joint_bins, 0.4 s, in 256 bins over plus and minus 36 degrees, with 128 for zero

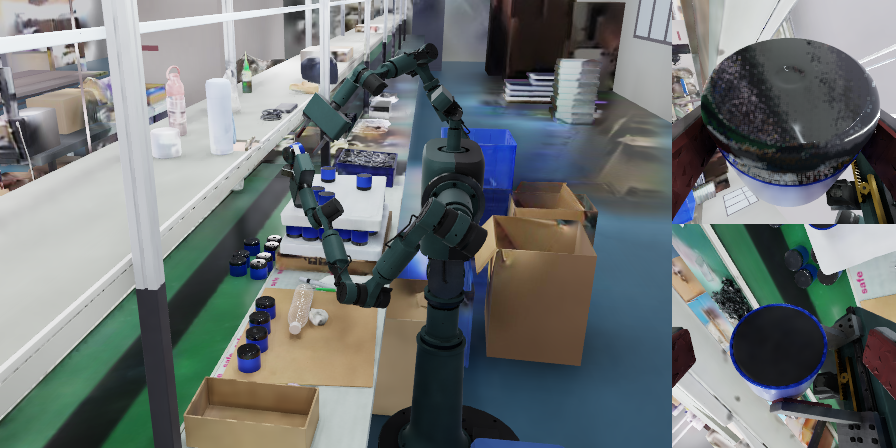R joints 57 85 139 85 120 -54 0, 457 -166 438, 60 6 -80, -72 47 -51, 76. L joints -121 -106 149 -89 -62 -4 -44, 494 -128 401, 37 -78 50, -26 43 86, 58. Camera 86 1829 897, 13 -93 -34, -99 -14 0

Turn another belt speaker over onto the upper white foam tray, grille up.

126 129 127 127 127 130 127 249 128 128 128 128 128 128 128 131
